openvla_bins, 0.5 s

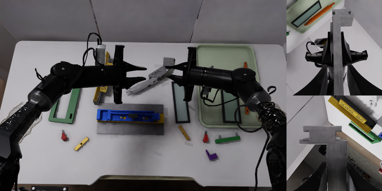R 82 -76 772, -83 -19 53, -3 96 29, 21. L -5 -63 710, 89 -9 45, 6 -95 -31, 23. Camera 929, 1 -37 -93

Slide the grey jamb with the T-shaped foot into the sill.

128 128 128 128 128 128 0 129 125 129 127 127 125 58
